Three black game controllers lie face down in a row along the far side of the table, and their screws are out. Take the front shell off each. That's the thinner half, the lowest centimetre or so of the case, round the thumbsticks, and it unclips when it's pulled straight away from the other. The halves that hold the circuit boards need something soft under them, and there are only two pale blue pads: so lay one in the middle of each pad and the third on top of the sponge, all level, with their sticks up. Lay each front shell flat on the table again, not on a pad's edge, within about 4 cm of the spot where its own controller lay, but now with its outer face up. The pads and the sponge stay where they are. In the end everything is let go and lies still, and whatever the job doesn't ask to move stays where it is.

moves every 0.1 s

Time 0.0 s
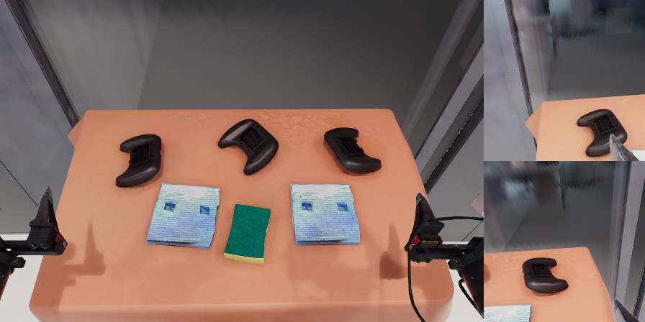C552 R576620324495512599600508504082 L427615322498502600600503502082

R498500500499499502500 L501502503497500499500
R495499500498498504500 L503504506495501499500
R489498501495494509500 L506505513490501497500
R485495501494492513500 L508505518487501496500
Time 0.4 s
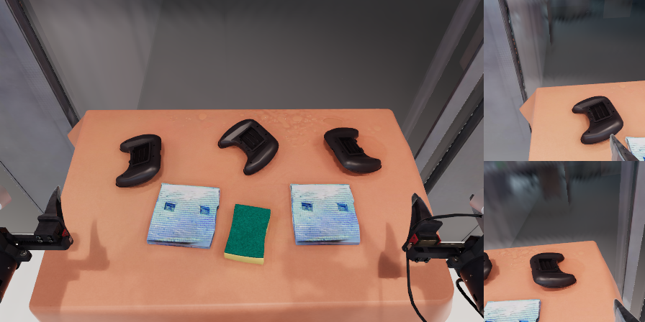C552 R574621325490517598599515507082 L428619325499514599600501500082

R482494501493491516500 L509507522485501496500
R481495501492490517500 L509508523484501495500
R480495501491490517500 L510508523483501495500
R480495501491490517500 L511510523482501495500
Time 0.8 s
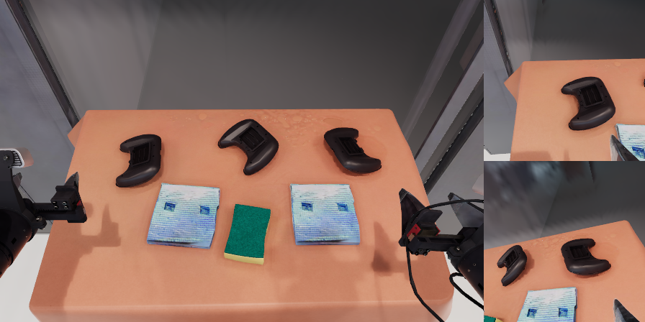C552 R567620325475525594592535515082 L432623334502537593600495499082

R480494501492490517500 L511513522481502495500
R480494501492490518500 L512514522480502494500
R480492501492490518500 L512514522480502494500
R480491501493490517500 L512515521480502495500
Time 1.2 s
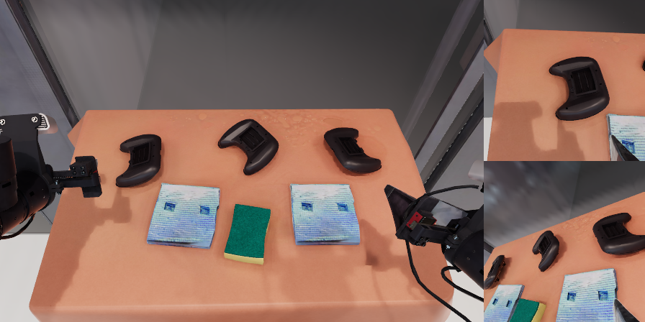C552 R560619325459530586580556519082 L435629343507559580599488500082

R480490501493490517500 L512515520480502495500
R481490501493490517500 L512515520480502495500
R481490502493490517500 L512515519479502494500
R480490501493490517500 L512515518479502494500
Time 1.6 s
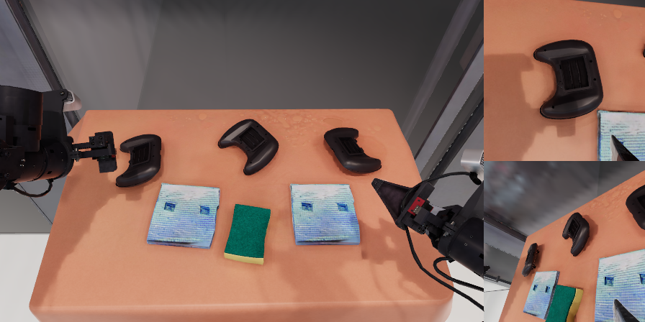C552 R553618325443530576564574519082 L439634353514577562598481501082

R480490501493490517500 L512515518479502495500
R480489501493490517500 L512515517479502495500
R480489501493489517500 L512515517478502495500
R480489501493489517500 L512515516478502495500
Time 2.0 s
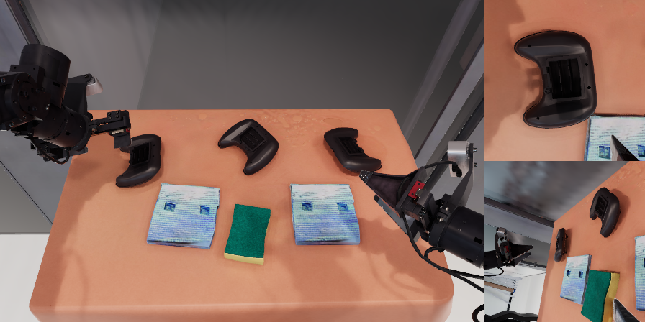C552 R547617326431526567548586516082 L443639361520588543597476504082

R481489501494490516500 L511515514479502495500
R484489500495492514500 L510513511481502495500
R488491500497494511500 L508509506485501496500
R492494499498496507500 L506506503487501497500
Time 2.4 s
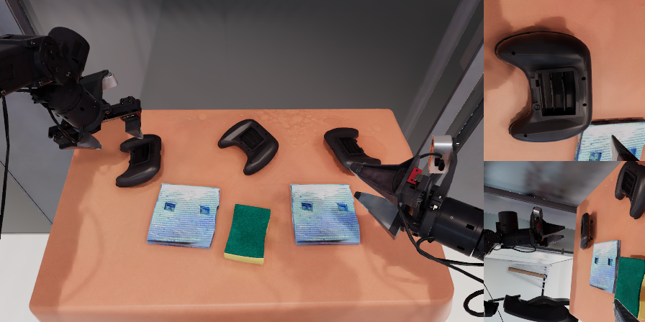C552 R541615326420518557530595511082 L446644368526594521596472508082

R495496499499497505500 L506505503489501497500
R496496499500497503500 L505505503490501497500
R497497498500497502500 L504504501491501498500
R497497498500498502500 L504502500492501498500
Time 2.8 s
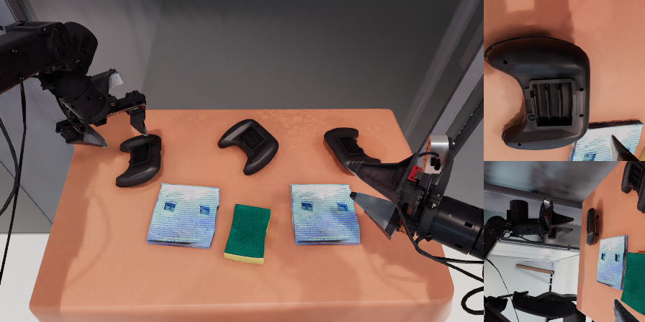C552 R540615326418516555526596510082 L447646371529595511595470511082

R497497499 L504501499494501498500
R498498500 L504502499494501498500
L504502500494501498500
L503502500494501499500
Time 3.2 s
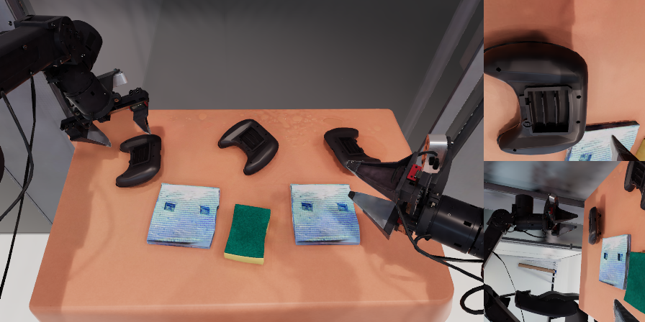C552 R540614326418516555525596510082 L448647373530595506594469512082

L502500497496501499500
L502499496
L502498496
L502498496
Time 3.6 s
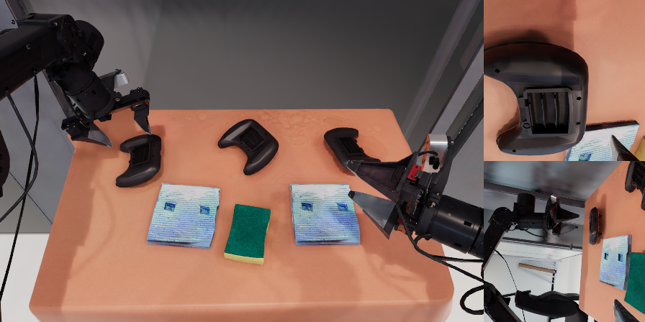C552 R540614326418515555525596511082 L448648373531595504594469512082

L502498496
L502498496
L501499497
L501499499
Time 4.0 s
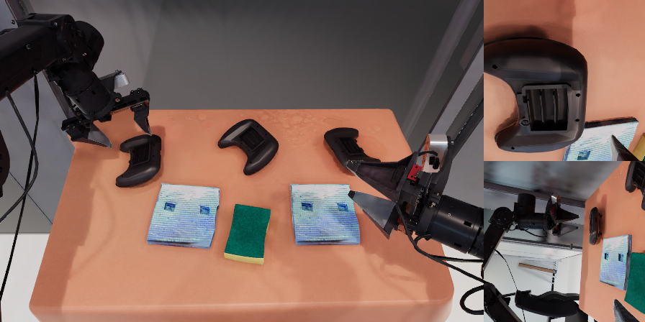C552 R540614326418515555525596511082 L449648373531595503594469512082

hold
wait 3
L502504501
L504509502
L506517504
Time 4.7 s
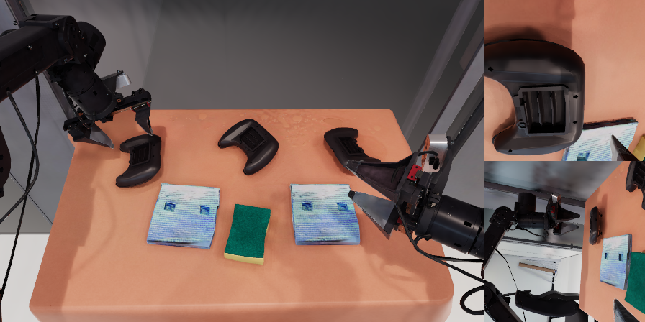C552 R540614326418515555525596511082 L450649373531595503594468511082

L507523504
L506522503500500501500
L504514502
L502512502
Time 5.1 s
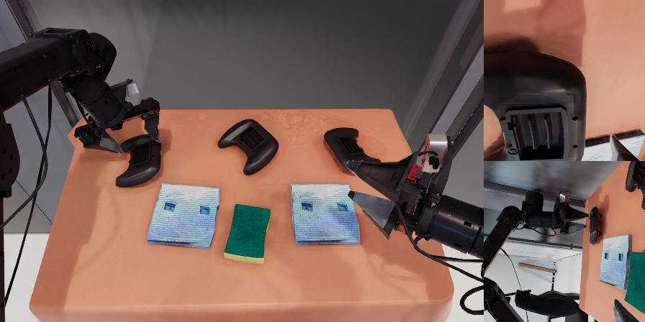C552 R540614326418515555525596511082 L452654374532595503594468510082

L501513502
L501514501
L501512501
L500511501
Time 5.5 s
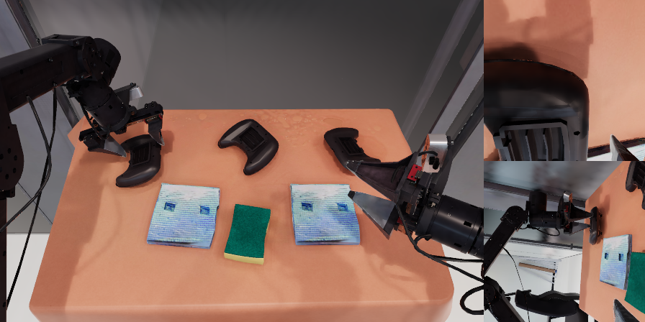C552 R540614326418515555525596511082 L453657374532595504594468510082

L500511500
L500512500
L500510500
L499507500
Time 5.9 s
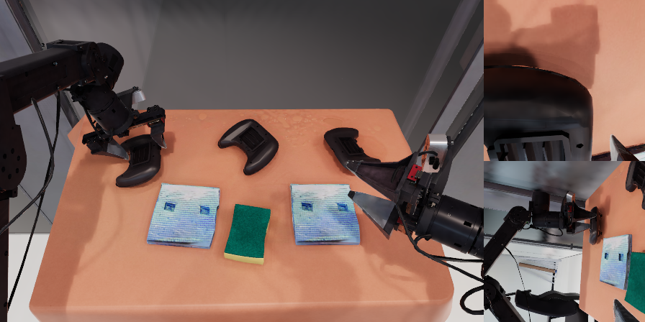C552 R540614326418515555525596511082 L454660374532595504594468510082

L498505500
L498504500
L498504499
L499503499
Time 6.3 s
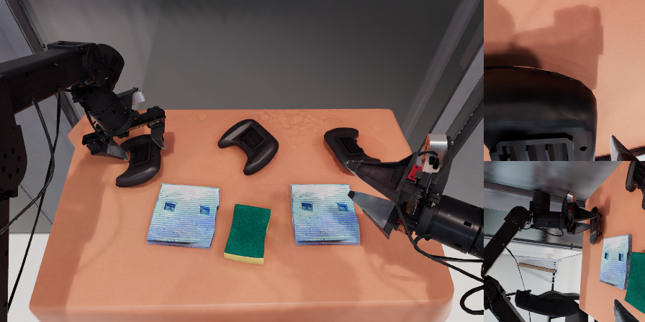C552 R540614326418515555525596511082 L453660374531595503594469511082

L499502500
hold
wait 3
L500501500
L500501499
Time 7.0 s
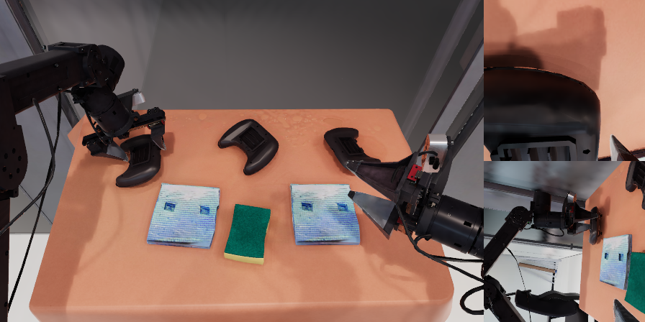C552 R540614326418515555525596511082 L453661374531595503594469511082

L501502498
L501502497
hold
hold
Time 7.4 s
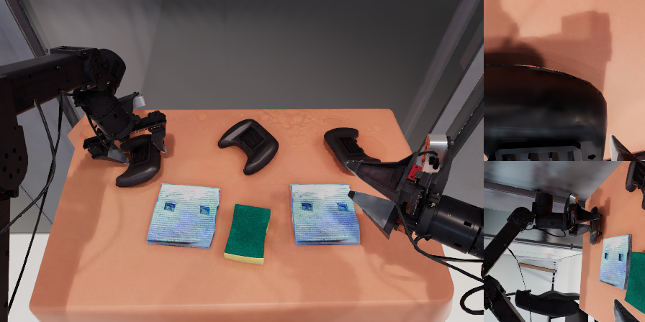C552 R540614326418515555525596511082 L453662373531595503595469511082

L500497500
L500497500
L500498500
hold
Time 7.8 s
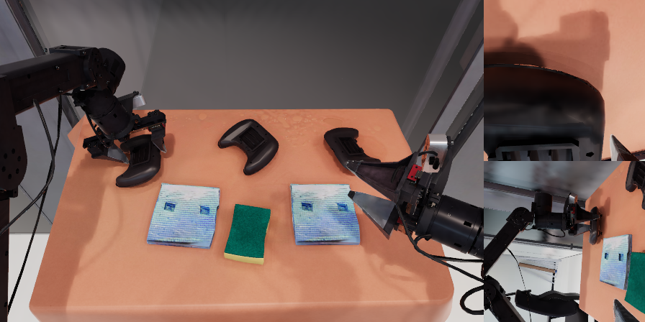C552 R540614326418515555525596511082 L453662374531595503595469511082

hold
hold
L500499500500500500460
L500500500500500500460
L500500500500500500460
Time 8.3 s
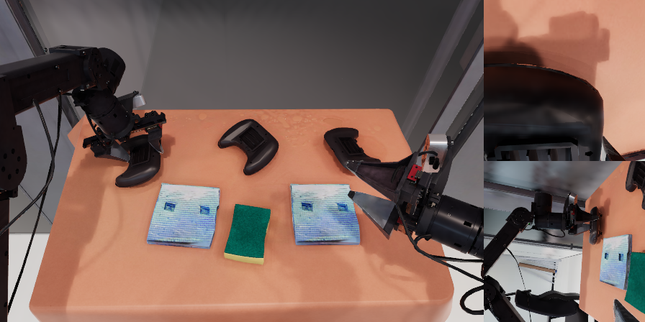C552 R540614326418515555525596511082 L453662374530595503595469511069

L500500500500500500460
L500500500500500500460
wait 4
L500494500
L500488500
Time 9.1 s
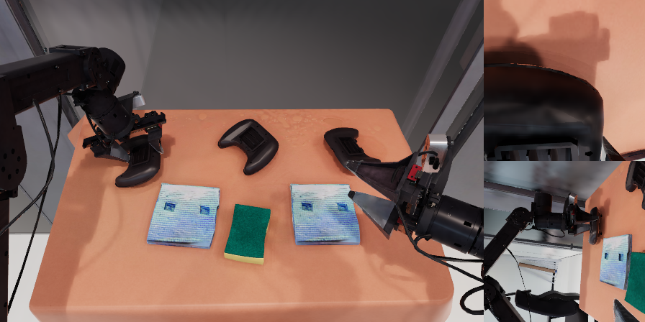C552 R540614326418515555525596511082 L453661373530595503595470511069

L500477499502501501490
L500469499503502501490
L500472496507506504490
L499479493511509506490
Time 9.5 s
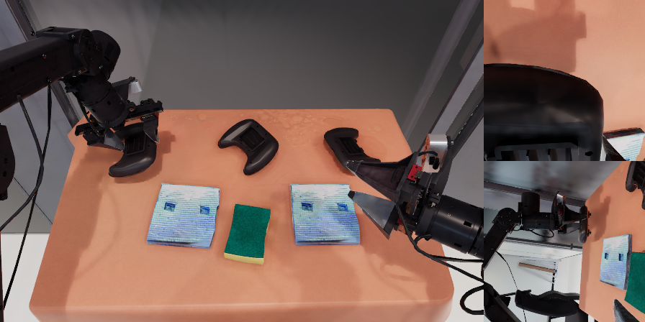C552 R540614326418515555525596511082 L453651372527596507596472506069

L499487491514511509490
L499489493516512509490
L498490495517512510490
L498489496517512510490
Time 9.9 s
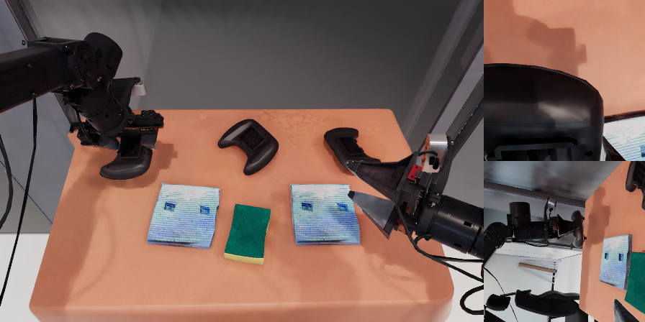C552 R540614326418515555525596511082 L453647367518596521598485488069

L498489496517513510490
L498488496517513510490
L498488497518512510490
L498488497518512510490
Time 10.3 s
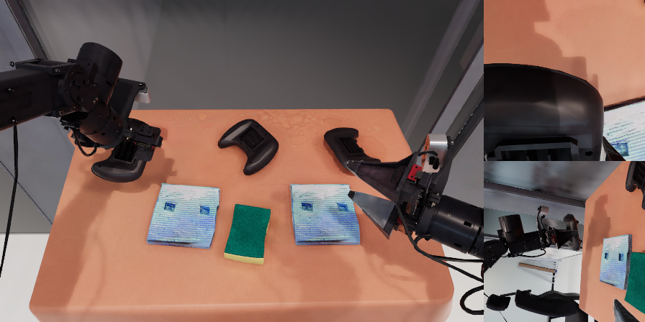C552 R540614326418515555525596511082 L452644363510592537596501471069

L499488497518513510490
L499487497518513510490
L499487497518512510490
L498486498518512510490
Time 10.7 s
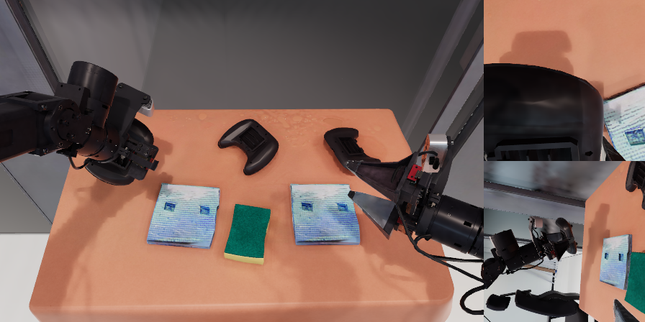C552 R540614326418515555525596511082 L452640358506585553589520458069

L498486498518512510490
L499485497518512510490
L500485497518512511490
L500485497519512511490
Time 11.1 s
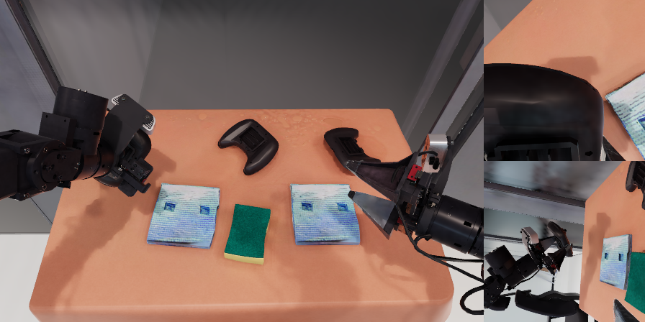C552 R540614326418515555525596511082 L451636354506574567577539450069

L499485497519512510490
L499484497519512510490
R493500502499497501500 L500482497519512510490
R486500505499495501500 L500482497519512510490
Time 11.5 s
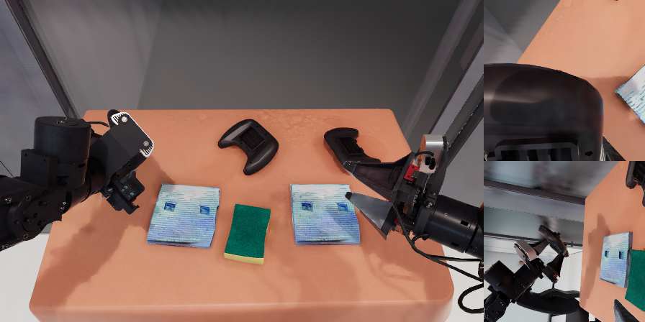C552 R538615326416516552524596510082 L450633351509560580563559449069

R475498510499492502500 L501483498517511509490
R468496514499490503500 L501485498515510508490
R469496514499491503500 L502486499513508506490
R469496514499491503500 L501487498513508506490
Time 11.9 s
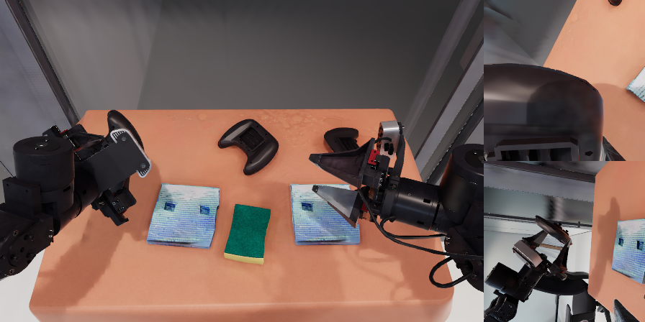C552 R526615329409515540520597510082 L450629348513548587550572452069

R467497515498490503500 L501487498513508506490
R465498515498490503500 L501487498513508506490
R478497509499494502500 L502488501509505503490
R478497508499493502500 L502488500510506503490
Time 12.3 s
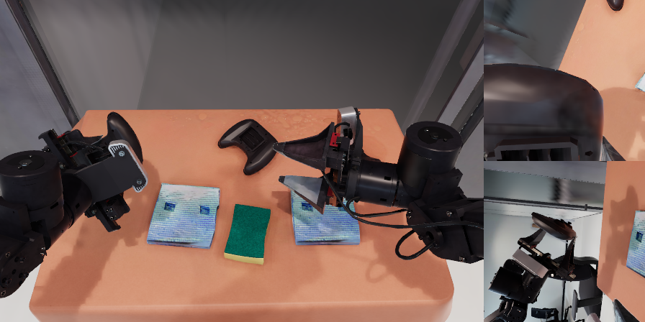C552 R515615334405513529516598509082 L450627346517540590541580457069

R471498512498490502500 L501488497511507504490
R465499513497488503500 L501487496513508506490
R478498507498493502500 L501488500509506504490
R478498507499493502500 L502489499509506504490
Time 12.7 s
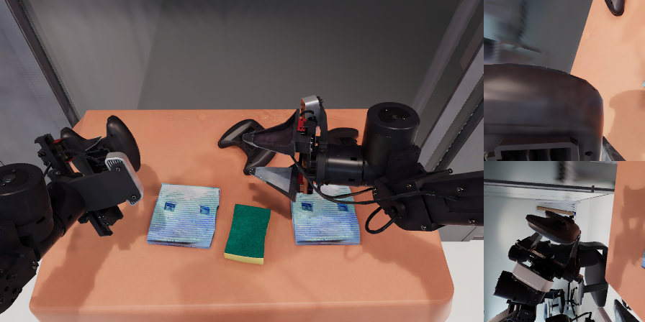C552 R504615337402512517513599507082 L450625344523532592532587462069

R471498511498490503500 L502488497511507505490
R465499513497488503500 L501487496513508505490
R479499507498493502500 L501488499510506503490
R479499507498493502500 L502488498510506504490
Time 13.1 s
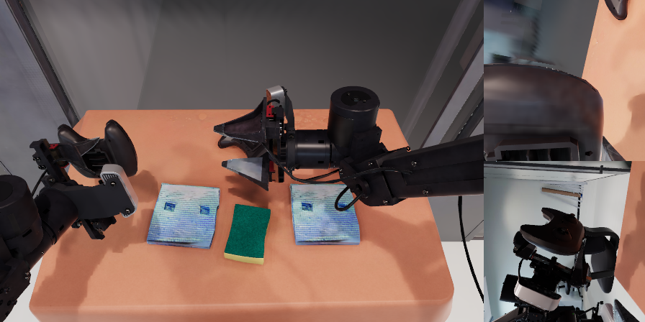C552 R493615341401509505509599506082 L450623342528524593524592469069

R472499510497490502500 L502488496511507505490
R464499512497488503500 L501487495513508506490
R478500506497492502500 L501488498509506504490
R479501506497493501500 L502487497510506504490
